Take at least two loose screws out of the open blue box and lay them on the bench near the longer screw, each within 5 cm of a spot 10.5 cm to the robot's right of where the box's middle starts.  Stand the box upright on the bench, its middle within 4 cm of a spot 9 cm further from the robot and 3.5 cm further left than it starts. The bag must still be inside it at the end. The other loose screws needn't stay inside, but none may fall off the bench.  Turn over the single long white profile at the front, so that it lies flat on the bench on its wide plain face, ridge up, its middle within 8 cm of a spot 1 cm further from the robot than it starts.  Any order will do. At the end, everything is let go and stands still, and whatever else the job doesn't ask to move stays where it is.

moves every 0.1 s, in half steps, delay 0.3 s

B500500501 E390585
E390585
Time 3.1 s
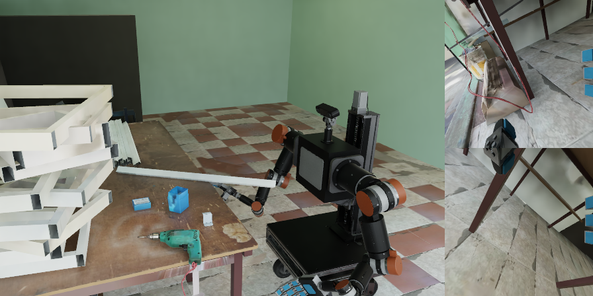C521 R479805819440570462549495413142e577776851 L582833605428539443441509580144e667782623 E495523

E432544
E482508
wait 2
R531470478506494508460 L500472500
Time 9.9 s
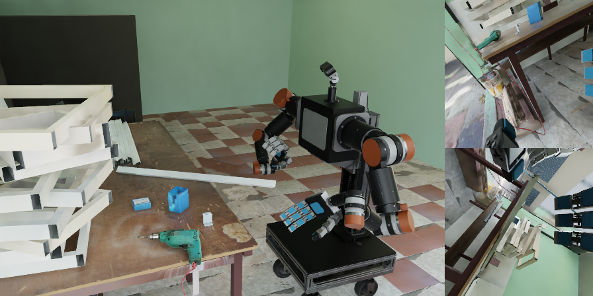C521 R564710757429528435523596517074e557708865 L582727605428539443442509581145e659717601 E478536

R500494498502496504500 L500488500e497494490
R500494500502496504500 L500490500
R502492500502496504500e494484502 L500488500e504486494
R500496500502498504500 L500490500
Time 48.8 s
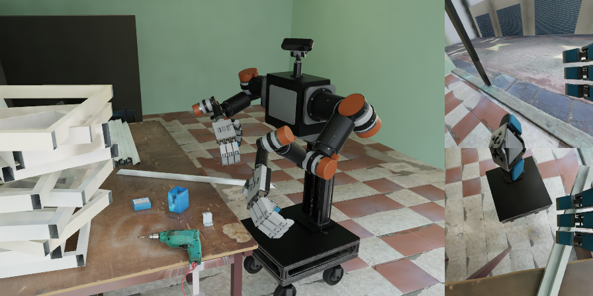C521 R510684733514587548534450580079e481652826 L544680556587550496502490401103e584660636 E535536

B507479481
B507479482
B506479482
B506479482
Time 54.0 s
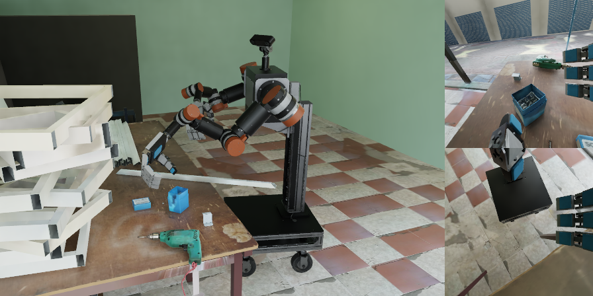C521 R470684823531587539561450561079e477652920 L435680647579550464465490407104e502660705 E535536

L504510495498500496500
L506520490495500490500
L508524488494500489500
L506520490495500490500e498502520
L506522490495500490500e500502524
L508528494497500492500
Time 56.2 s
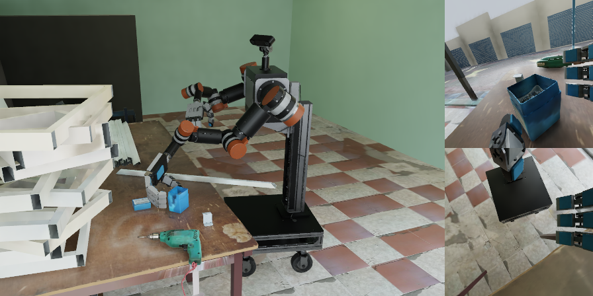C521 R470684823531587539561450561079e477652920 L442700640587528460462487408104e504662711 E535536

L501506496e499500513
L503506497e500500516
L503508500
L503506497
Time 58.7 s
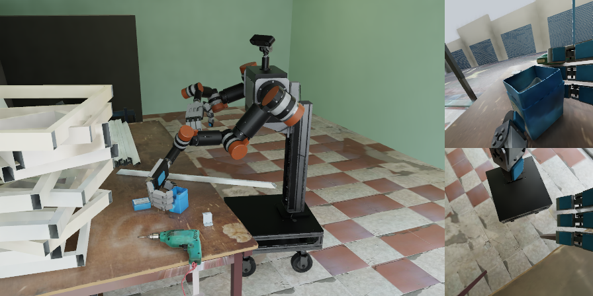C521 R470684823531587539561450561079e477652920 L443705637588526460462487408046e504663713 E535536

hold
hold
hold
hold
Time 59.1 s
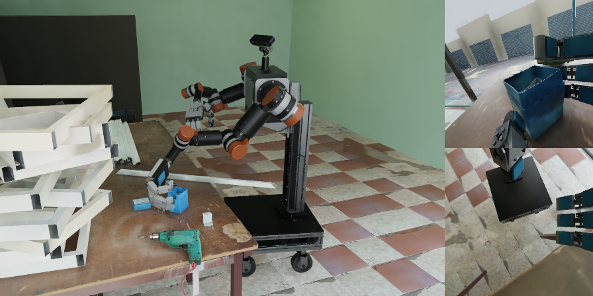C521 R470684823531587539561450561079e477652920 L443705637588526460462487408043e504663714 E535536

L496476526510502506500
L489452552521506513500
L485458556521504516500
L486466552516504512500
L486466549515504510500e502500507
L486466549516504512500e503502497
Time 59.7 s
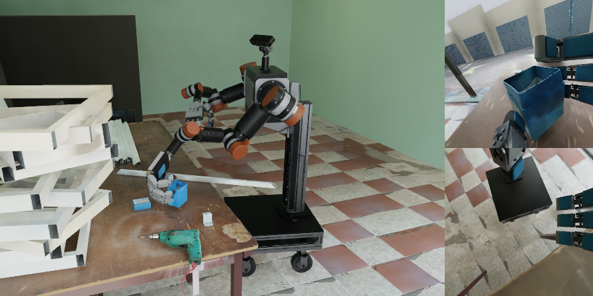C521 R469684823531587539561450561079e477652920 L442698645585537461460495408043e504663718 E535536

L491478522507504507500
L496494504
hold
hold
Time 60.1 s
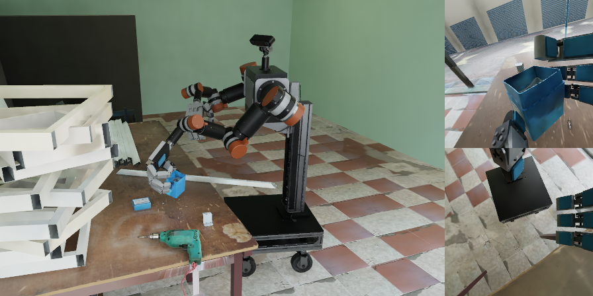C521 R469684823531587539561450561079e477652920 L439692654581546463458501409043e504663721 E535536

hold
L499498507513502509500
L497498513527504518500
L497500513529502518500
L498500511528502517500e504514469
L497498513530504521500e508518461
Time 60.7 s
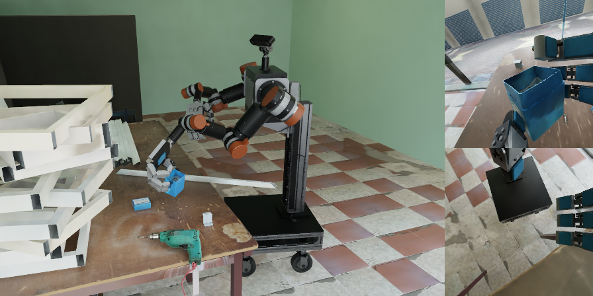C521 R469684823531587539561450561079e477652920 L438692656576557467455509411043e505664719 E535536

L498498509530504521500
L499500510532502518500
L498500509532504518500
L499500507529504518500
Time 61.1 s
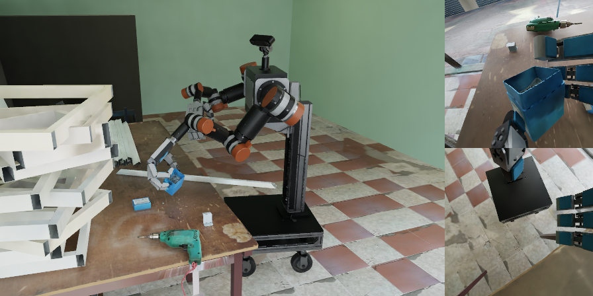C521 R469684823531587539561450561079e477652921 L437692659566572479451520415043e505666715 E535536

L500502506529502518500
L499502507532502518500
L498502506532504518500
L499502504532502518500
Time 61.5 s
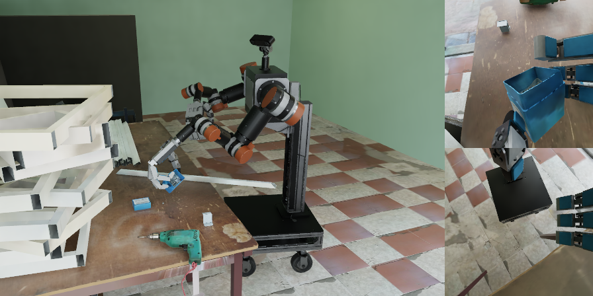C521 R469684823531587539561450561079e477652921 L437692662555583495445532423043e506667710 E535536

L500502503534502516500
L500502503531502516500
L500502503529500515500e516516464
L500506503532500515500e524522457
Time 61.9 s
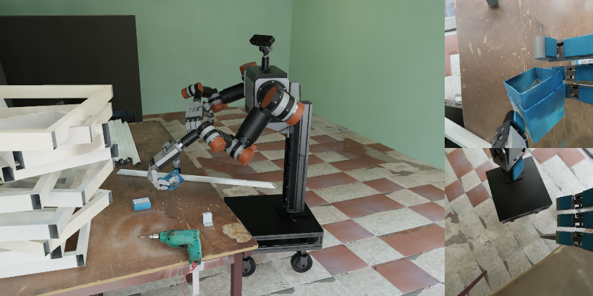C521 R469684823531587539561450561079e477652921 L436692663544588516438543435043e506669705 E535536

L501508498531502516500
L501504498518500510500
L501504498513500506500
L501504501519500509500e529522467
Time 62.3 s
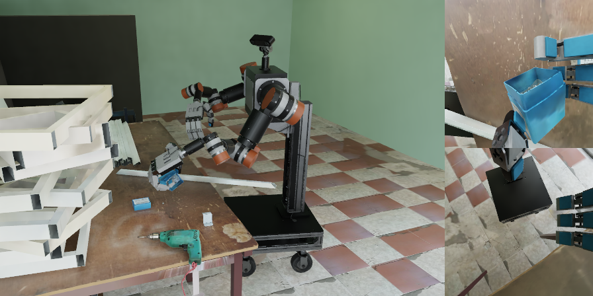C521 R469684823531587539561450561079e477652921 L436693664533587537431548446043e510672697 E535536

L500504500520500510500e536528462
L504508498510500504500
L501504498510500504500
L500504500515500508500e523514477
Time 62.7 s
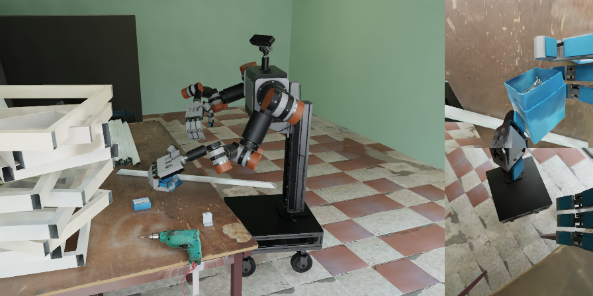C521 R469684823531587539561450561079e477652921 L436694664528584547428550452043e513674693 E535536

L500504500516500509500e531518474
L503508500512500505500
L501504498515500508500
L500504500520500510500
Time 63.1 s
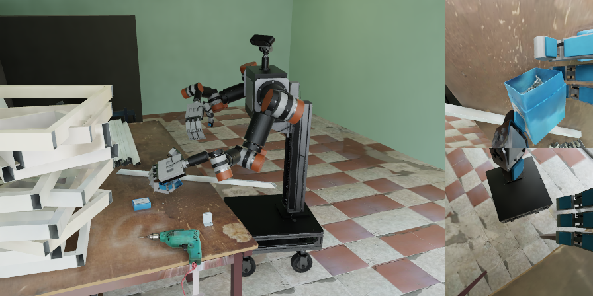C521 R469684823531587539561450561079e477652921 L436695664523580555425551457043e517677689 E535536

L500502500513500506500e524512479
L500500500510500504500e530514475
L503506500512500505500
L501502498513500506500
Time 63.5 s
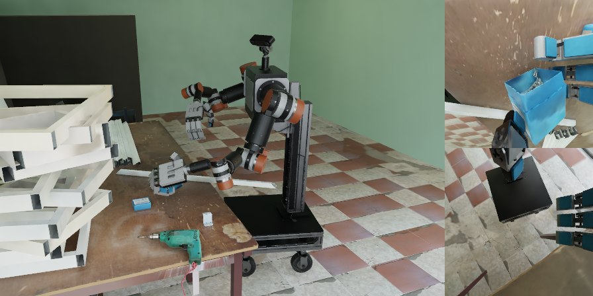C521 R469684823531587539561450561079e477652921 L435695664519575563422551463043e519678687 E535536

L500500500515500508500
L500500500515500508500e518506486
L500500500516500506500e522508482
L503504500514500505500
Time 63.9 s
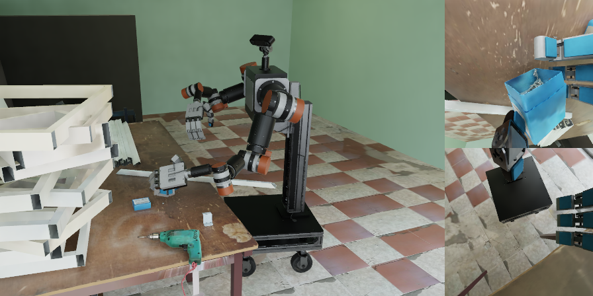C521 R469684823531587539561450561079e477652921 L436696664516570570420551468043e522679684 E535536

L501500498513500506500
L500500500515500508500
L500500500515500508500
L500498500509500505500e511502491
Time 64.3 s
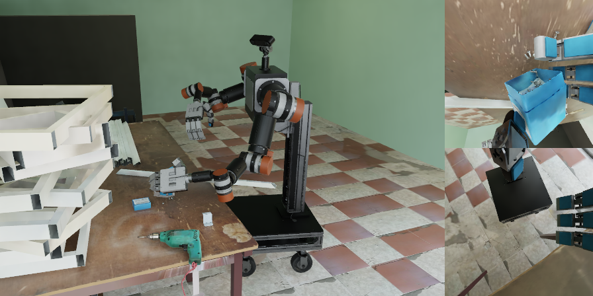C521 R469684823531587539561450561079e477652921 L436696664513562577418550473043e524680682 E535536

Le512504492
hold
hold
hold
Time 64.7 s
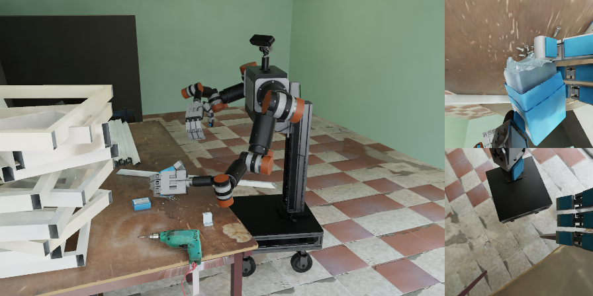C521 R469684823531587539561450561079e477652921 L436696664510557581416548476043e525680681 E535536

hold
hold
hold
hold
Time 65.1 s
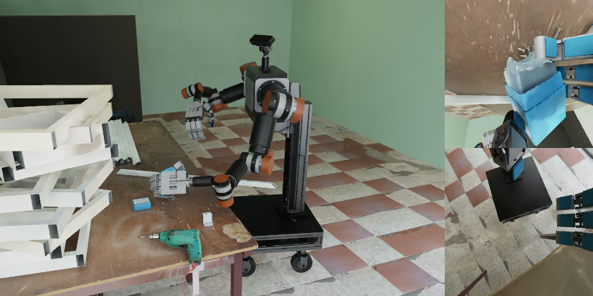C521 R469684823531587539561450561079e477652921 L436696664510557581416548477043e525680680 E535536

L500496494485500492500
L498494490469500484500
L499492489465500482500
L499492489466502484500
L499492486466502484500
L497490482465500482500
L496490478464502484500
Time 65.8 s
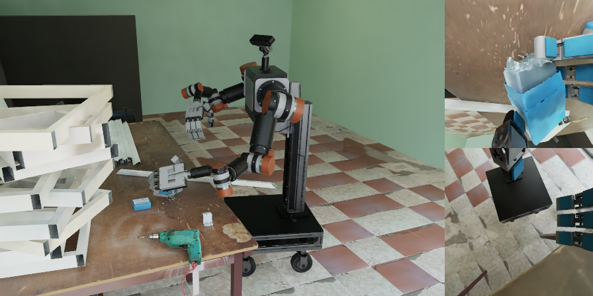C521 R469684823531587539561450561079e477652921 L436695661520575563423552463043e526679678 E535536

L496490475465502485500
L498492485481500491500
L498494485483502493500e480484501
L496494478475502489500e475478502
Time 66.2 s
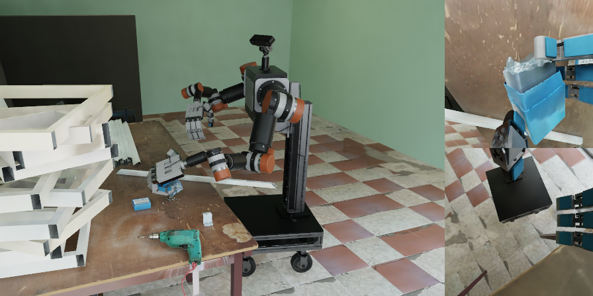C521 R469684823531587539561450561079e477652921 L435693657530584545429551452043e525676675 E535536

L493490481481500491500
L494492479480502490500
L496492475475502489500
L494492479478502491500
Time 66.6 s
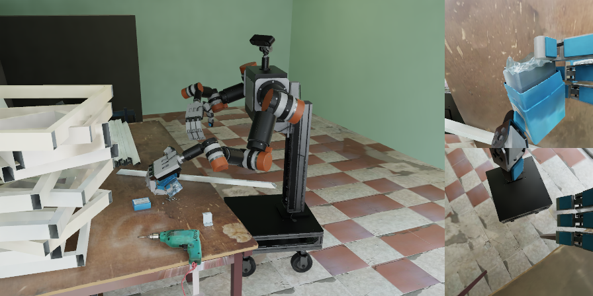C521 R469684823531587539561450561079e477652920 L435693653536588532432548445043e522672673 E535536

L494494479480502490500e480482504
L496496475475502489500e479480506
L496494480478500491500
L496496480477500490500
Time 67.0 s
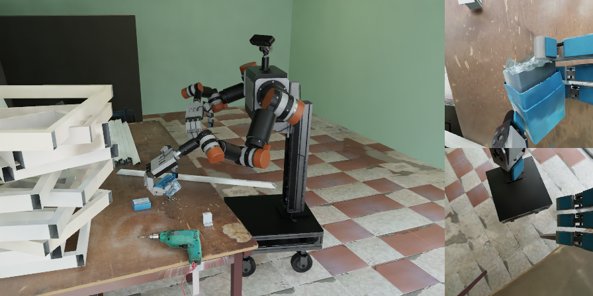C521 R469684823531587539561450561079e477652920 L434692647545588514435543437043e519668672 E535536

L496498475475502489500
L495496482483502493500
L495496482481502491500
L496498475474502487500
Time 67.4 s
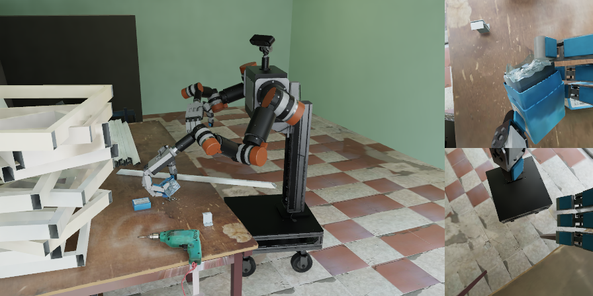C521 R469684823531587539561450561079e477652920 L433692643551586500438537431043e516665672 E535536

L497498479478502491500
L496498480478502491500
L496500475474502487500
L494498479480502490500
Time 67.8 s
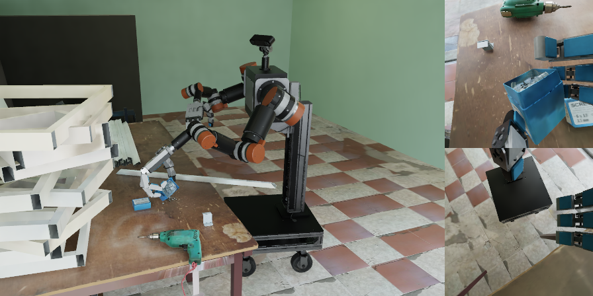C521 R469684823531587539561450561079e477652920 L433691639556582487439530427043e514662673 E535536

L496502480478502491500
L494506476472502489500
L495504482480500490500
L496506483480500490500
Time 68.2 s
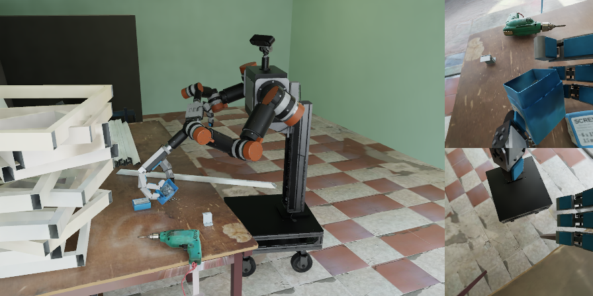C521 R469684823531587539561450561079e477652920 L432692633562573472440522423042e512660674 E535536

L497510479474502490500
L496510483478502491500
L496512486480502490500e491502522
L495510485480502490500
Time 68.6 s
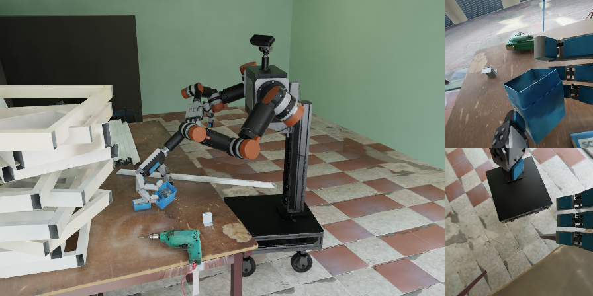C521 R469684823531587539561450561079e477652920 L431693629568562460441512420042e511660676 E535536

L496512486481502491500
L498508490486502495500
L498508493488500495500
L498510490487500494500
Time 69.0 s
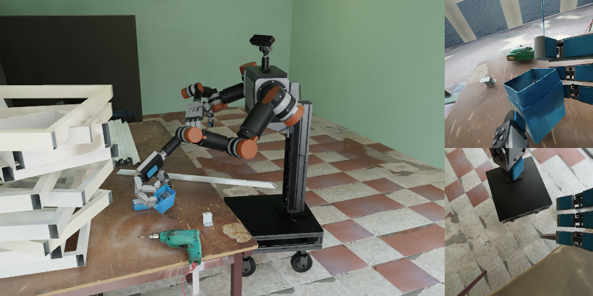C521 R469684823531587539561450561079e477652920 L431696625571550450441504419043e510661680 E535536

L497508492487502494500
L499508492488502495500
L498506493490500496500
L498506493491500495500
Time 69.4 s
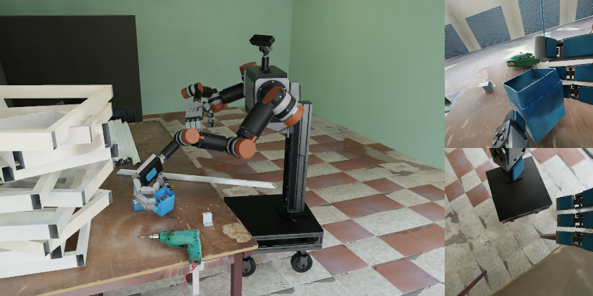C521 R469684823531587539561450561079e477652920 L430698623573542446441498419042e509661682 E535536

L498506496493502496500
L500506497494500498500
L500506497494500498500
L497504497494502498500
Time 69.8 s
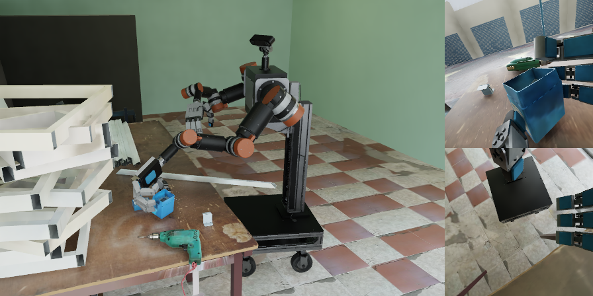C521 R469684823531587539561450561079e477652920 L430700621574536443441494420042e508660683 E535536

L498504496494500498500
L500504497
L499502499496500499500
L500502497
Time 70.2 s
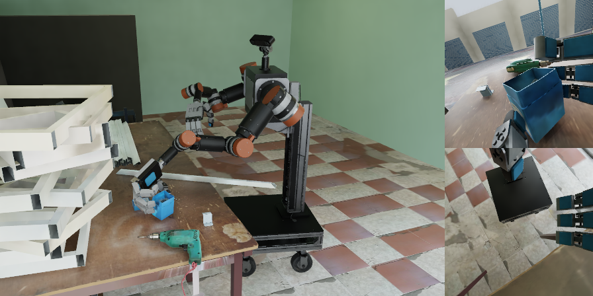C521 R469684823531587539561450561079e477652920 L430701621574533442441492420042e508661684 E535536

L499504499497502497500
L500504497496502499500
L500502497496500499500
L500504497
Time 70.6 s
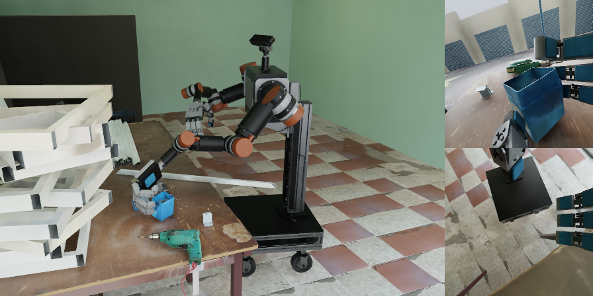C521 R469684823531587539561450561079e477652920 L430702620574531441440491420042e507660685 E535536

L499502499497500497500
L499502499496500499500e495502514
L499502499496500499500e497504516
L500506500
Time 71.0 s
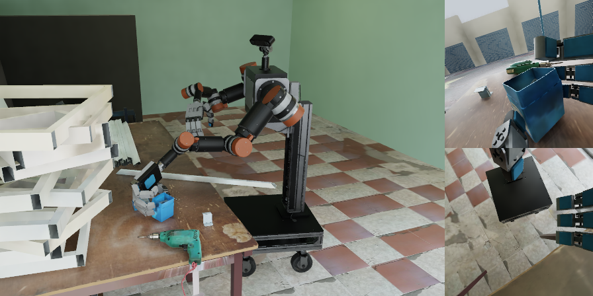C521 R469684823531587539561450561079e477652920 L430703619575528440440489421042e507660687 E535536

L500502500499500499500
hold
hold
hold
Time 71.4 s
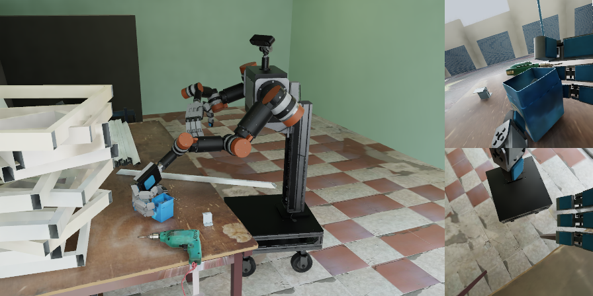C521 R469684823531587539561450561079e477652920 L429704619575526439440488421042e506660688 E535536

hold
L500500500500500500540
L500500500500500500540
L500500500499500499540
L500500500499502499532
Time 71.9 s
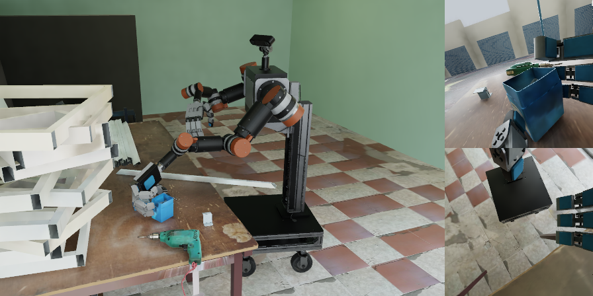C521 R469684823531587539561450561079e477652921 L429704619575526439440488421060e506660688 E535536

L500498500500502500517
hold
hold
hold
